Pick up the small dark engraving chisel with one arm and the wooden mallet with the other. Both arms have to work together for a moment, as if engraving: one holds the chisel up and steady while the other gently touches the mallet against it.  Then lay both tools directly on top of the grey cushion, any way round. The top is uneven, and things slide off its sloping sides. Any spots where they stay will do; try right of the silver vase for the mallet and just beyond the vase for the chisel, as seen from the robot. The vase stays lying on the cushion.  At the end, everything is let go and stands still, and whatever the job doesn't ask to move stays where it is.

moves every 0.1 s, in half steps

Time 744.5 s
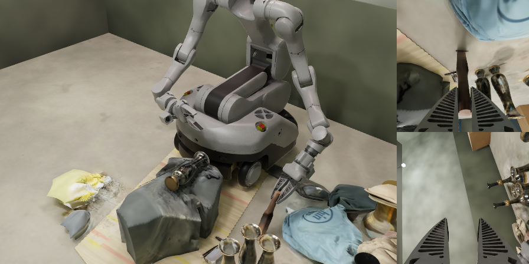C535 R501736608545479413535594495070e494726746 L583819578441570459554496416026e636722690

L508496509
L507496507
L504496504
L503496506
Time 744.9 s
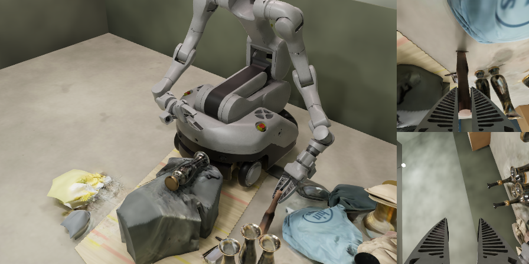C535 R501736608545479413535594495070e494726746 L585819579441570459554496416026e637722690

L504496507
L504496504
L504496504
L504496504
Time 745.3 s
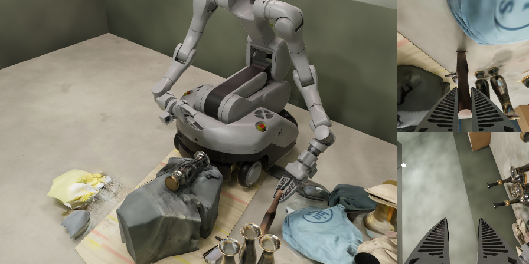C535 R501736608545479413535594495070e494726746 L586819579441570459554496416026e637721691

L505496506
L505496506
L505496506
L503496506
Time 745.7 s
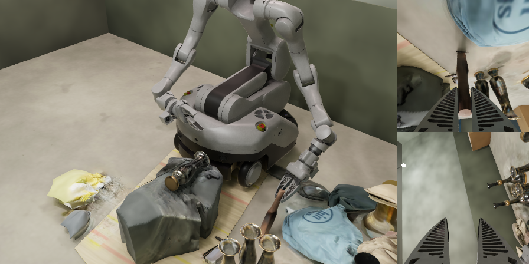C535 R501736608545479413535594495070e494726746 L588820580441570459554496416026e638721691

L503496506
L505496506
L505496506
L501496504
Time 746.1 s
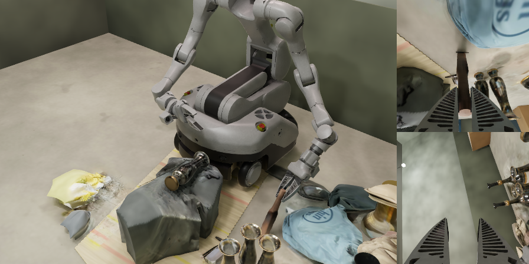C535 R501736608545479413535594495070e494726746 L589820581441570459554496416026e638721692

L499496501
L499496501
L497496503
L496496501
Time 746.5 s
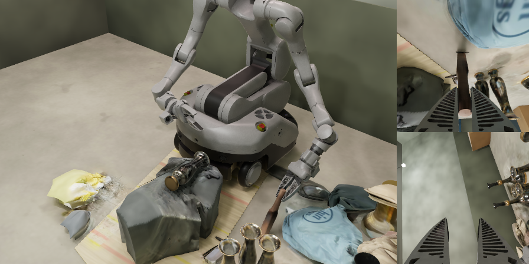C535 R501736608545479413535594495070e494726746 L589820581441570459554497416026e639721692

L497496500
L499496499
hold
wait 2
L496492498
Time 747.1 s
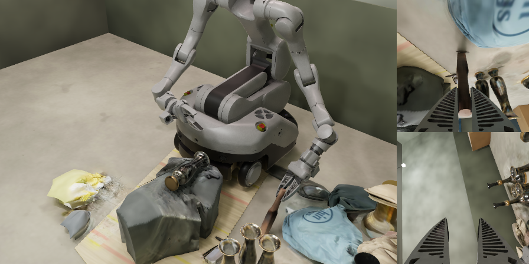C535 R501736608545479413535594495070e494726746 L589819581440569459553496416026e639721692

L492484497
L493478498
L496476501
L497474500
